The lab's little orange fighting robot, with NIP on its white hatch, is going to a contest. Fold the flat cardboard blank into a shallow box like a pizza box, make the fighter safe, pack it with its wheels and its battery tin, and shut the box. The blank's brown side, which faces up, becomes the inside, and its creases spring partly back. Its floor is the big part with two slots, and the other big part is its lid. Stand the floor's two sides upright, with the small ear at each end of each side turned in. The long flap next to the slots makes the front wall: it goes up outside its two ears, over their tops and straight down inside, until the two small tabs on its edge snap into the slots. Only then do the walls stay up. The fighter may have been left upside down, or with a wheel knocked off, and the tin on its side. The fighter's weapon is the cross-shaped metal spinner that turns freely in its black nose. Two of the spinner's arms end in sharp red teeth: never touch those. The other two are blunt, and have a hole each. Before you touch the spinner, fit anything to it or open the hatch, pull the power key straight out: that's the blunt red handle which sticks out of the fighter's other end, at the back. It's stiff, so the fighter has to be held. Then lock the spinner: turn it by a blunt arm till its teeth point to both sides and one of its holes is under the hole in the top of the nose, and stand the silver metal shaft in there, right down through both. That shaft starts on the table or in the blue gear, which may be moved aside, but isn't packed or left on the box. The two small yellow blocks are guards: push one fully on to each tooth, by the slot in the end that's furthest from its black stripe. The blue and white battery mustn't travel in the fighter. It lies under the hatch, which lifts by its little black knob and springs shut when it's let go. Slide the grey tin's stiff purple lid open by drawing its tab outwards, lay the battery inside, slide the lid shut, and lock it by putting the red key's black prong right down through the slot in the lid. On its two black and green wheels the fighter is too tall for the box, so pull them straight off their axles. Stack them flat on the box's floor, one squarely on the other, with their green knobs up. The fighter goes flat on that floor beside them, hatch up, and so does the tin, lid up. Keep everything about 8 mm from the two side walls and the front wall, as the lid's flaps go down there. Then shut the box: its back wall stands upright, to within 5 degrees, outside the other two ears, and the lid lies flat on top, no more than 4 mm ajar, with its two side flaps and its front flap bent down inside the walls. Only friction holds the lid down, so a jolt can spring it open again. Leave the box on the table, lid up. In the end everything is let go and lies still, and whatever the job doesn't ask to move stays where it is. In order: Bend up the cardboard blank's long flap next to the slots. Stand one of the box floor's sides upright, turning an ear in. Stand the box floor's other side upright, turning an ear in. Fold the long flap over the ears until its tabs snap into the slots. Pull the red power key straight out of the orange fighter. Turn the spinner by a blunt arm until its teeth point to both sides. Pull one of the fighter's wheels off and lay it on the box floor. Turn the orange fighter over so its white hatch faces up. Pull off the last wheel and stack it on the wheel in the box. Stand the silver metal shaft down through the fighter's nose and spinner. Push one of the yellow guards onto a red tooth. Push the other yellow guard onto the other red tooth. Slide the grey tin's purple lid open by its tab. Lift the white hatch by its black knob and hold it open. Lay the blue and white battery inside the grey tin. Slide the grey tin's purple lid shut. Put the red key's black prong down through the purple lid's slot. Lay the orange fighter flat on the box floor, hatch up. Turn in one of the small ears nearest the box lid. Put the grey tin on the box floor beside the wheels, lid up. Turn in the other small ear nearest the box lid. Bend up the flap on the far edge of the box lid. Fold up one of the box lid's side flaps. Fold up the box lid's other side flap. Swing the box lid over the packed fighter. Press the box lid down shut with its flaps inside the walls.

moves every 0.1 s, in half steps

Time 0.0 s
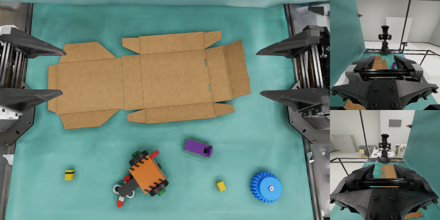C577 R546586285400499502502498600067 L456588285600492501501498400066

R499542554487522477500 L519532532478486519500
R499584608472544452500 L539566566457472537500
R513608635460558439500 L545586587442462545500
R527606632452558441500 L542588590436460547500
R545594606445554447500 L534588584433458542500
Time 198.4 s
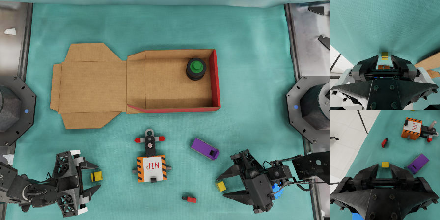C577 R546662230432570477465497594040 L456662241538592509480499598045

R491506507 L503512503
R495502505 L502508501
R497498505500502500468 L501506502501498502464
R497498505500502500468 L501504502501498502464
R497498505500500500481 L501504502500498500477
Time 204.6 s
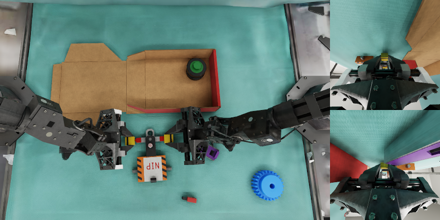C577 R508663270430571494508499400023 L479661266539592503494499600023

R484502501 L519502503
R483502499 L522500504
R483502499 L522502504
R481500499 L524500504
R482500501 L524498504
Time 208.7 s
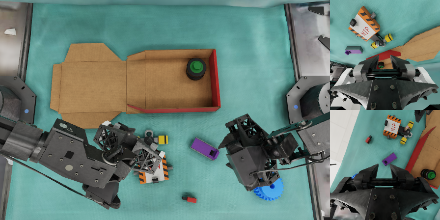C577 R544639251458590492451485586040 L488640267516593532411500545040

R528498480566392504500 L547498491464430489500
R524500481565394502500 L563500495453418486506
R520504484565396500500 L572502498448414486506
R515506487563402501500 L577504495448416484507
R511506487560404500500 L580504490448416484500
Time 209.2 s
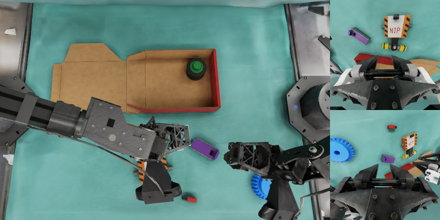C577 R550641250459591504409459509040 L500642266513599507403515482048

R506508490558410498500 L584506489448416484505
R502508493555414497500 L584504489448416484500
R499514496555418495500 L584506489447416482505
R499518496554420493500 L585506491447416482500
R498522499556424491500 L576510489458432483500
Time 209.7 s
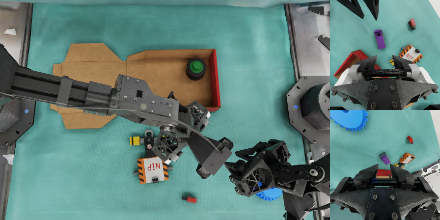C577 R551643252456589514423471443040 L515646264527595484432507427054

R496526499556426491500 L566514490467448486500
R494522500543442492500 L551516488481472491500
R495516497532458495500 L540520489490488494500
R498510499518476497500 L524510491495496495500
R501506496508488498500 L515498494
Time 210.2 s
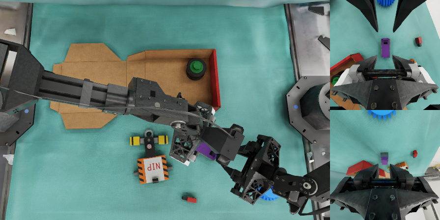C577 R549647254454586522451496413040 L524653263535591479450499413054

R502502493504494499500 L511488495
R503502495 L507486496
R503502495 L507486496
R503502495 L507486496
R503502495 L505486496
L506490498
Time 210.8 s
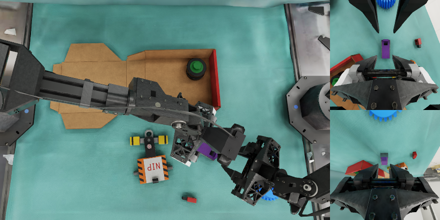C577 R549647254453586522453497412040 L525652262536591478451498413054

L504492499
L502494499
L502494499
L500494500
L500494500
L500494500
L500494500
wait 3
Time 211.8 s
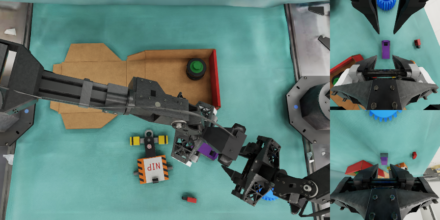C577 R549647254453586522453498412040 L525651262537590478451499413054

hold
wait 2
R495514504 L499516498
R491526505 L499532496
R490534507 L498544494
R489534513 L493554491
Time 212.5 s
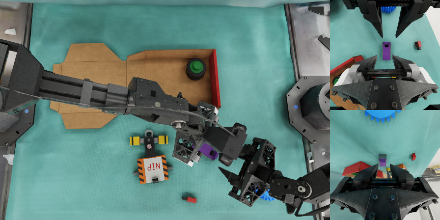C577 R547650253452585521455497411040 L527652262540589478452500412054

R492530517 L489558491502502506500
R497522518 L488550493502502508500
R501518516 L487546491502502508500
R501520516499506498500 L487546491502502506500
R501522516 L488548489502502506500
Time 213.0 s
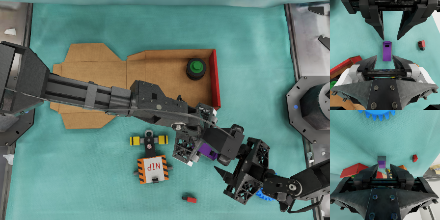C577 R545654253452585521454496411040 L527656262540589478452500412054

R499522519 L488548487500502506500
R501522516 L486550487500502508500
R502518516 L487544491500502506500
R504512513 L487536491502502506500
R504510515 L487534491502502506500
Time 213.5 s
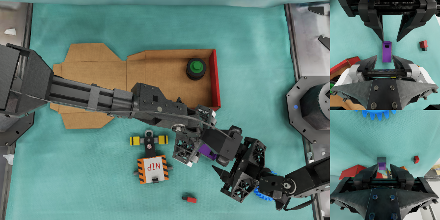C577 R545656254452585521454496411040 L527658262540589478452500412054

R504508515 L485532492502502506500
R506506515 L485532492500502508500
R506506515502504499469 L487532491500502508470
R503504512502502499469 L490524493500502506470
R502502506502502499481 L495514495501502502481
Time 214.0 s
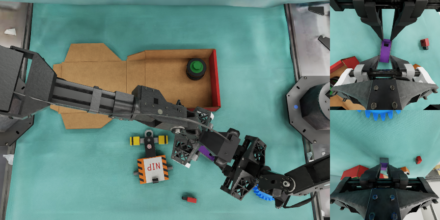C577 R545657255453585522453497412020 L526661261538590478451500413037

R501500504502500499490 L495510497501500502488
R501502502500500500490 L495508497501500502488
R501502502500500500491 L495508497501500502488
L495508497
L495508497
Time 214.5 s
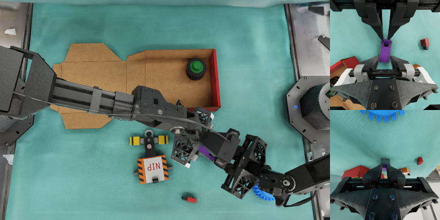C577 R546657256454586523453498412011 L526661261538590479451500413037

L495510497
L495508497
R496498499 L495508497
R496498499 L495508497
R496498499 L495508497
R496498499 L495510497
R497498497 L495508497
R496498499 L495508497
R496498499500500500513 L495508497
R497498497500500500513 L495508497
R498498499500500500508 L495508497
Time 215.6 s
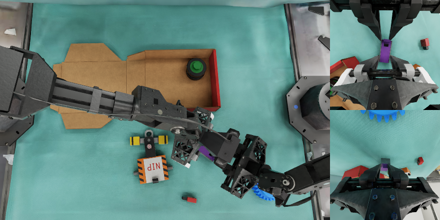C577 R546657256454586523452498412022 L526661261538590479451500413037

R497498497 L495508497
R497498497 L495508497
R497498497 L495508497
R497498497500500500516 L495508497
R497498497498500501516 L495508497
R500498500500500500509 L495508497
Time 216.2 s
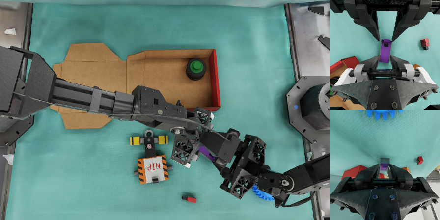C577 R545657256454586523452497412037 L526661261538590479451500413037

L495508497
L495508497
L495508497
R498500499 L495508497
R494502502 L495508497
R492502502 L495508497
R491504507 L495508497
R493504506 L495508497
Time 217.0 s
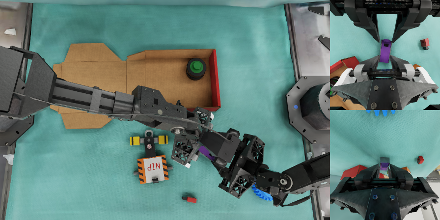C577 R544657256454586523452497412037 L526661261538590479451500413037

R495504504 L495508497
R499504502 L495508497
L497508497
L495508497
L495508497
L495508497
L496508499
L495508497
L496508499
R499498498500512500490 L496508499
R497498497500526500490 L495508497
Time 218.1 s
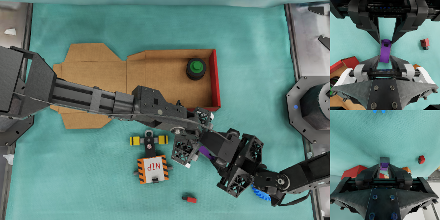C577 R544657256454586523451497413034 L526661261538590479451500413037

R497498497500522500475 L495508497
R501498496500510500480 L496508499
R503498495500502500489 L495508497
R503498497500502500490 L495508497
R503498497500502500490 L495508497
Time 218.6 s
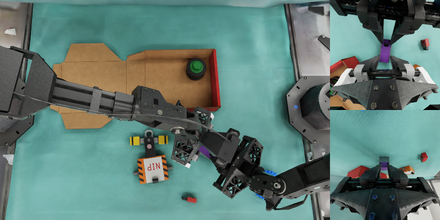C577 R543657256456586527444498417020 L526661261538590479452500412037

R503498497 L495508497
R503500497 L495508497
L495508497
L495508497
L495508497
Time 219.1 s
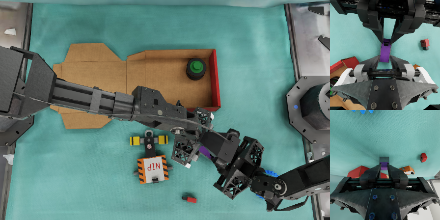C577 R544657256456586528443498418020 L526661261538590479452500413037

R510500493 L495508497
R519500486 L495508497
R528500480 L495508497
R529500479 L496508499
R532500481 L496508501
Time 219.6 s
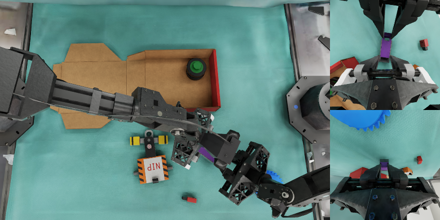C577 R547657252456586528443498418020 L526661261538590479451500413037

R532500482 L497508503
R532500482 L495508505
R529498486 L495508505
R526500489 L497508505
R517498493 L495508505
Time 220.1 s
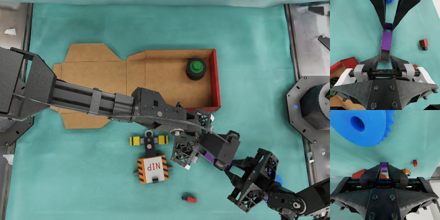C577 R552657248457586528442498418020 L526661260538590479451500413037

R515498496 L497508505
R517498495 L495508505
R521498492 L497508505
R521498492 L497508505
R515500496 L497508505
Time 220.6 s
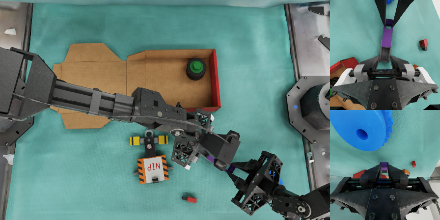C577 R554657247457586528442498418020 L526661260539590478451500413037

R513500496 L495508505
R512500497 L495508505
R512500497 L495508505
R512500497 L495508505
R512500499 L495508505
R512500497 L495508505
R512500497 L495508505
R512500497 L495508505
R512500497 L495508505
R512500497 L496508507
R512500499500498500519 L496508507499500502516
R512500499500498500519 L496508507499500502516
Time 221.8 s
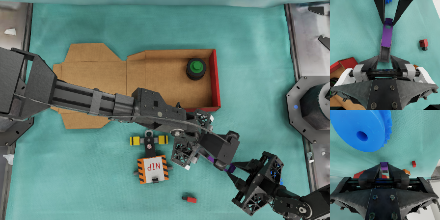C577 R555657247457585529441497419024 L526662260538590478451499413040

R510500497500496500514 L498504507501500502512
R503500503 L507488509
R499500504 L508488506
L507488504
L507488504
L507490504
L505490505
